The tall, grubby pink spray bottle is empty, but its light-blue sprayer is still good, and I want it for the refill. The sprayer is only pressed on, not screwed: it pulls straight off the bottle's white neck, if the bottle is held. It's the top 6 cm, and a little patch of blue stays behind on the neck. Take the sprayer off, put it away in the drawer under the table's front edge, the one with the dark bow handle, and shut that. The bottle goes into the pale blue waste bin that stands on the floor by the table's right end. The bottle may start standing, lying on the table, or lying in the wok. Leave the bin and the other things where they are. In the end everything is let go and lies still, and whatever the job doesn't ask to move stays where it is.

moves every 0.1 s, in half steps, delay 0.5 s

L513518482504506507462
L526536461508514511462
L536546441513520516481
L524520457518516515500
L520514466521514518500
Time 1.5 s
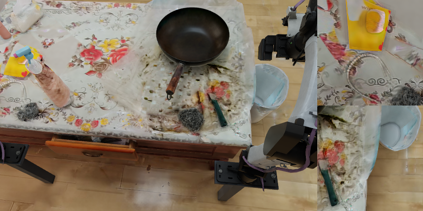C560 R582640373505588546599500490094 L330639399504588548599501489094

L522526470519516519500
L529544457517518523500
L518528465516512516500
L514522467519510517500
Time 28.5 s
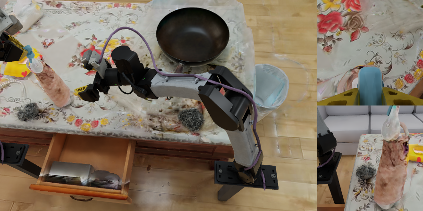C560 R426654367402517511511504599094 L387636382549579537561500421017

L503466501
L505440497502504499490
L510416492504508498490
L522418474506518494490
L533436459504528495490
L539468447501536497490
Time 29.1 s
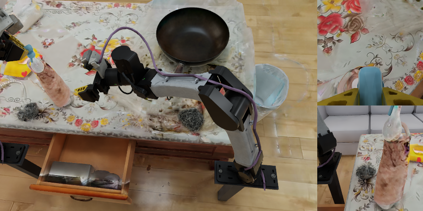C560 R426654367402517511511504599094 L388636382548579537561500421017

L545480446499542498490
L547484445499544498490
L548476446502544495490
L548470451504542491490
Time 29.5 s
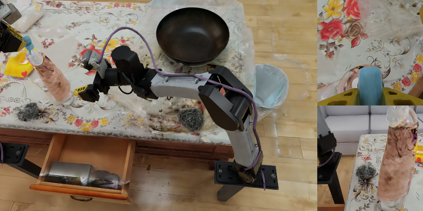C560 R426654367402517511511504599094 L391627381550579536557501418017

L542468456506538490490
L536470462503532489490
L523472471503524489490
L518472474502520492490
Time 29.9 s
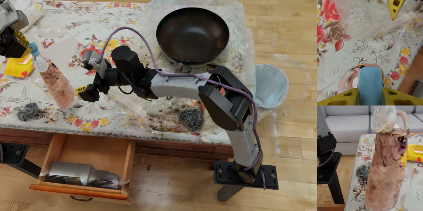C560 R426654367402517511511504599094 L399628374553581523541499409017

L518472474502520492490
L521472475502520492490
L519474476501520490490
L516472475501520490490
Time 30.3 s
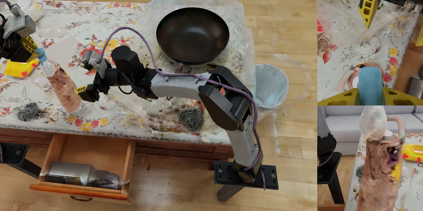C560 R426654367402517511511504599094 L405628370557581515527499404017

L516472475501520490490
L514472476501518490490
L509472479501514490490
L507472483501510490490
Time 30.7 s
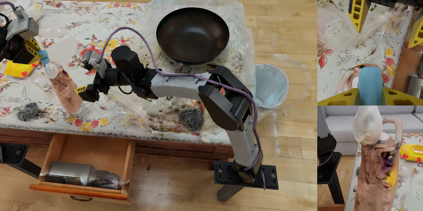C560 R426654367402517511511504599094 L407628368557581512522499402017

L503472485501510490490
L504472486501508490490
L504472486501508490490
L502472487501508490490
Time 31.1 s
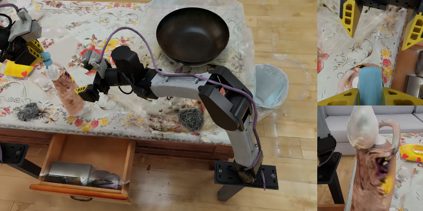C560 R426654367402517511511504599094 L409628367558581509517499401017

L502472487501508490490
L502472487501508490490
L502472487501508490490
L502472487501508490490
L503476489501506490490
L502484492501504493490
L500492496
L500492496
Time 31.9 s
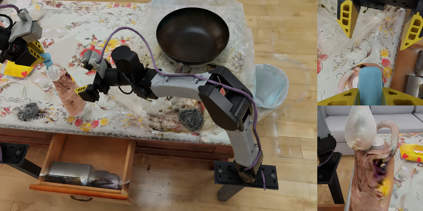C560 R426654367402517511511504599094 L409627366558581509516499401017

L499492498
L499492498
L499492498
L499492498
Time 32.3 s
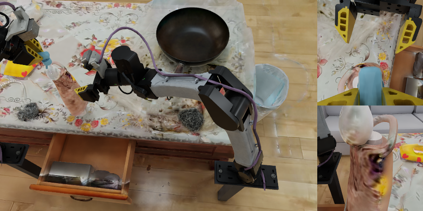C560 R426654367402517511511504599094 L410625365561579507513499401017

L499492498
L499492498
L499492498
L499492498
L499492498
L499494498
L499492498
R471500502500500500491 L499494498
R444502506500500500491 L499494498
R424502507498500501494 L499492498
R429504507 L499494498
R454502507 L499494498
R466500512 L499494498
R468498513 L499494498
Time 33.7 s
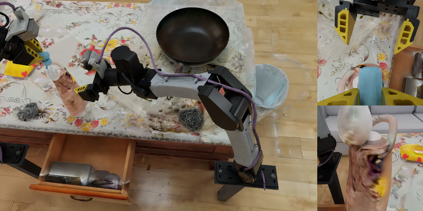C560 R422654367402516510510504599086 L410625365561579507513498401017

R468498513 L499494498
R477502508 L500494500
R481504506
R481502508
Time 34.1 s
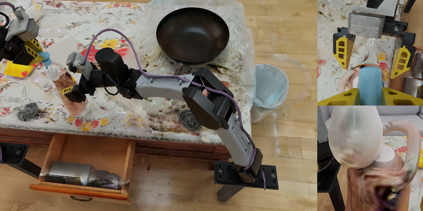C560 R413656367402516508509504600086 L410625365561579507513498401017

R480498509
R479498507
R479500507
R481500506
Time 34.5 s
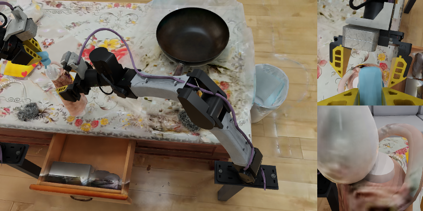C560 R409656368402517509509504599086 L409625365561579507513499401017

R488502507
R494500506
R496498505
R496496505
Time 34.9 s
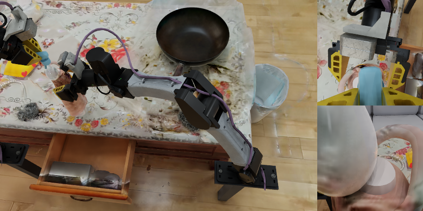C560 R406656368402516509510504599086 L409625365561579507513499401017

R496496505500502500460
R496496505500502500460
R496496505500502500460
R497498504500502500460
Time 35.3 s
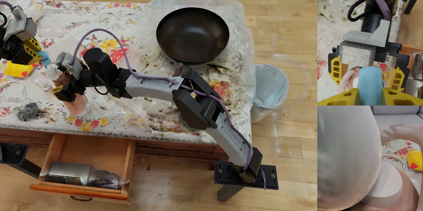C560 R405657368402517509510504599086 L409624365562578508513499401017

R496498502500500500463
R496498502500500500465
R496498502500500500465
R497498504501500502465
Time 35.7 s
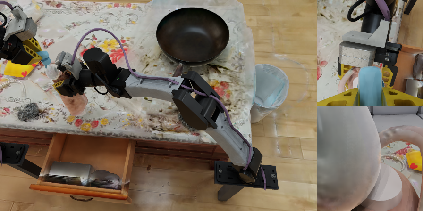C560 R405657369402517510511504599037 L410624365562578507513499401017

R497498504
R496498502
R496498502
R496498502
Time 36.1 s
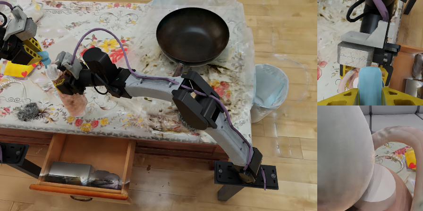C560 R405657369402517510511504599036 L409624365562578507513499401017

R496498502
R497498504
R496498502
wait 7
R516484516504502491490 L505486509504504491490
R531472531511504483490 L511474517511506483490
R551460543517506473490 L523462522517508473490
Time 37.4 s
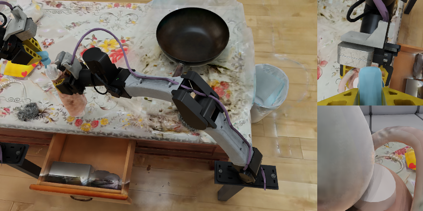C560 R404657369402517510511504599036 L409624365562578508513499401017

R569450547523508467490 L534452525523510462490
R574448539523508467490 L537452518522512461490
R583442532522506465490 L546448514522514456490
R592438532524508464490 L551448511523516455490
R593440529522508465490 L550450509522516456490
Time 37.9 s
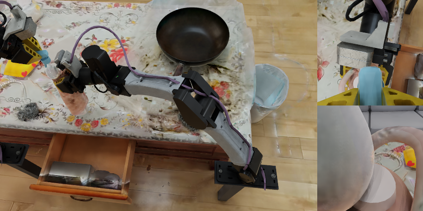C560 R406656372403522511512501599036 L409623367563577510513502401017

R598438526524508464490 L555454509523516455490
R603436526525508466490 L559454509524516453490
R604436523526508468490 L558456507525516454490
R608432518526506468490 L562456505525516454490
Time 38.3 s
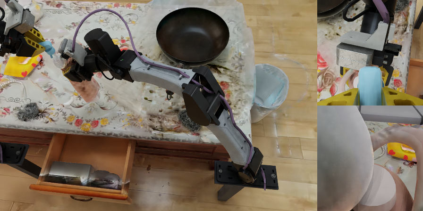C560 R414652380408536517514490599035 L414620371573566516512510401017

R611428515528506469490 L564456501527516453490
R606428511529504470490 L563458498527516453490
R608428505529504470490 L565460494527516453490
R609426504529502470490 L568462495527516453490
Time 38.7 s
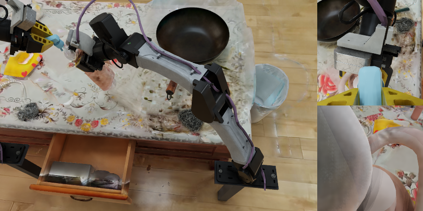C560 R426649386417550524515479597035 L421618374583552519511518402017

R606424502529502473490 L567464493525514454490
R608426498530502472490 L570468494527514453490
R613432498529502470490 L575476496525514454490
R612438496529502470490 L575484496523512455490
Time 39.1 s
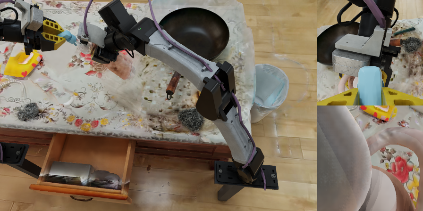C560 R440646391428561532514468594035 L429618377591536519510526404017

R609442495528500471490 L575488496524512457490
R607444492529500473490 L573490492524510457490
R602448490527498474490 L569494492523510458490
R601458493525498475490 L559496491520508462490
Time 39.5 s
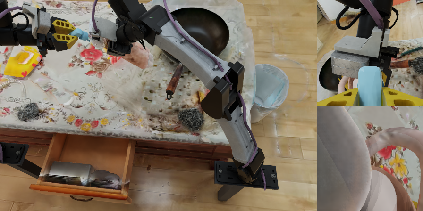C560 R454641394439568540510456589035 L439617377597518517510535407017

R597464497523496479490 L547496490518508465490
R588470498520496482490 L535496490516506471490
R583478507518496490490 L508486489511502478490
R580486513517496493490 L484476488507500483490
